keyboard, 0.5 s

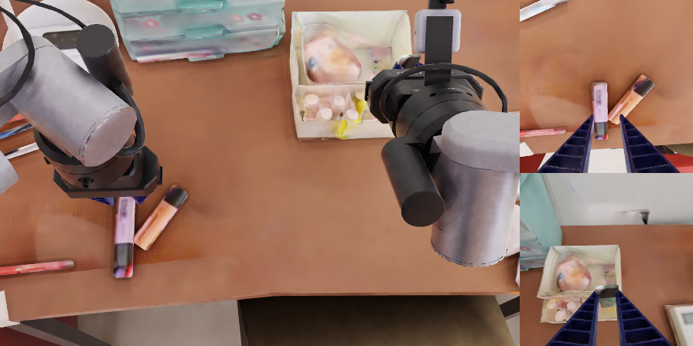R 180 702 396, -2 59 81, 100 0 3, 21. L -175 809 261, 1 100 3, 100 -1 3, 34. Camera 873, 0 94 34, 100 0 0

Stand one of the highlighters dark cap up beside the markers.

R> f2 x10 L> a3 f2 k1 e3
